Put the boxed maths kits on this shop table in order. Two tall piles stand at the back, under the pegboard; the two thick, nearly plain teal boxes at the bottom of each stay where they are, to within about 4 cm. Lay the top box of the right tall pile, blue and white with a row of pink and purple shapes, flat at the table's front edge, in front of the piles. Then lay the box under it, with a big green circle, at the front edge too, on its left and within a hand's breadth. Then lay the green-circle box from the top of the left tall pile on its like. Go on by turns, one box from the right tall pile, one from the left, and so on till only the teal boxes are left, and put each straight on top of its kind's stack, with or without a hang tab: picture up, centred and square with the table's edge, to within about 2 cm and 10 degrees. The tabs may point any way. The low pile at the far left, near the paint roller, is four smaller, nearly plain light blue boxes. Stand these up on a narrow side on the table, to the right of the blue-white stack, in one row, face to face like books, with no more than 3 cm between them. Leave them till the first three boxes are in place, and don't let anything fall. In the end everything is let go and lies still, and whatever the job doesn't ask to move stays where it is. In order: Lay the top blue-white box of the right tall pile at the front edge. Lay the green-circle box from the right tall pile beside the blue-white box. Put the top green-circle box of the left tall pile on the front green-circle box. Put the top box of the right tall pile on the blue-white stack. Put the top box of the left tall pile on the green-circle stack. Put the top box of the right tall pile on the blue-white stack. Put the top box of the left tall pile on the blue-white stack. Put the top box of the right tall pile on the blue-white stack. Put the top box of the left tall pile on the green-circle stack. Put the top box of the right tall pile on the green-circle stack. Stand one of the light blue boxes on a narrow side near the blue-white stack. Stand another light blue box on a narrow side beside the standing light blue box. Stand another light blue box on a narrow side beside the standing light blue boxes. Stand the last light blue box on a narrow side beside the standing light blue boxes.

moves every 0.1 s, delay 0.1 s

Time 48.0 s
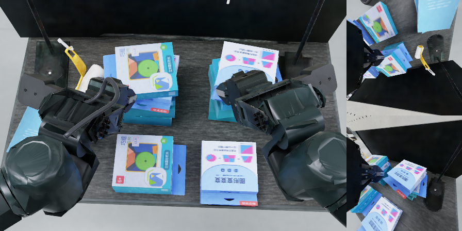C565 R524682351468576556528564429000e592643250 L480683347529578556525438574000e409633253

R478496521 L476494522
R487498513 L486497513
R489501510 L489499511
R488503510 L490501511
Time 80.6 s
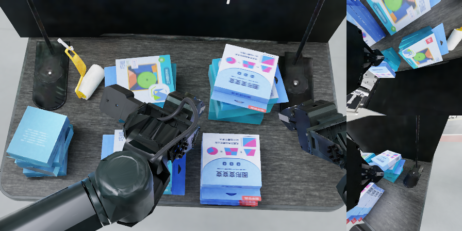C565 R557692342474577559522564426000e614635237 L514693348538571559531430565000e432642258

R506492525500503500500e488504513 L507491530504503498500
R505491524501503500500e488504512 L505491529504502498500e512494510
R504495514 L504495515
R503497512 L504497513
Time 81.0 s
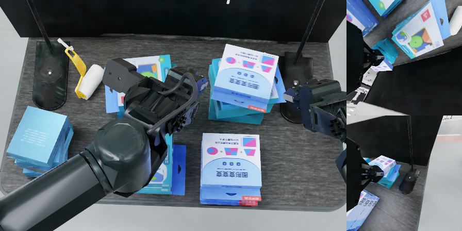C565 R559689351476576560519564426000e611636242 L516690358541568561532427560000e436639263

R502498513 L505498514
R502498513 L505496514501501499500
R501498510 L505497511
R500499508500501500500 L504498509
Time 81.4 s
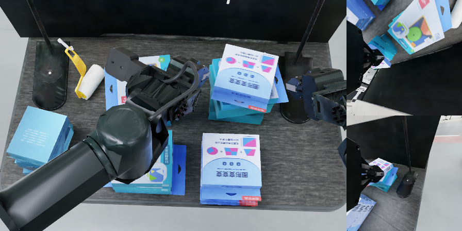C565 R561688356477576560518564426000e609635245 L517689364542567561532426560000e440638265

R500499507 L504498507
R500500506 L504498507
R501500506 L504498507501501499500
R499500506 L504498507e503492507
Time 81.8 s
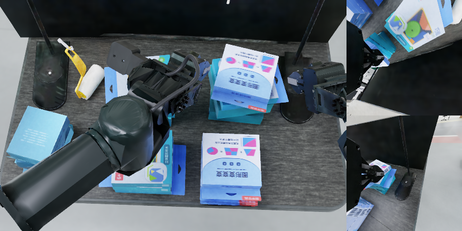C565 R562688359477576561518564426000e608635247 L518689367542567561532426559000e442636267

R499499504 L503499504e501492507
R498499502 L501499502
R498500500
R497501499
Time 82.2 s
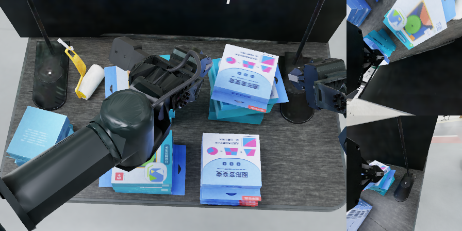C565 R563688360478576561518564426000e607634248 L518688368543566561532426559000e442634269

R497501499
R497500500
R498500500
hold
hold
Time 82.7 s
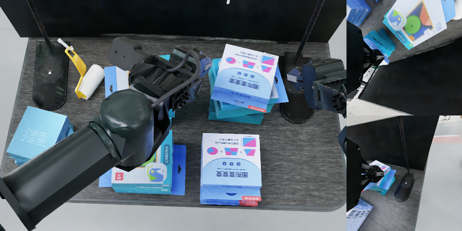C565 R562688360477576560518564426000e607634248 L518688368543566561532425559000e443634269

hold
R497505506 L502505505
R493511513 L502510511
R494515510 L505514507
R499516504 L508516501
R501516501 L508517497
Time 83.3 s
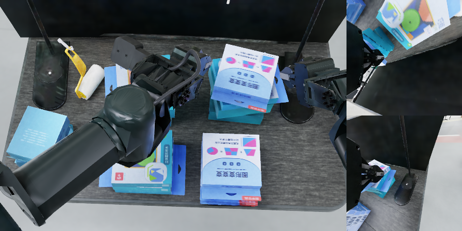C565 R560693364477576561518565426000e603635251 L519693371543566561532425558000e447633270

R499516501 L505516497
R496510501 L505510497
R493504501 L508505497
R492500503 L510501497
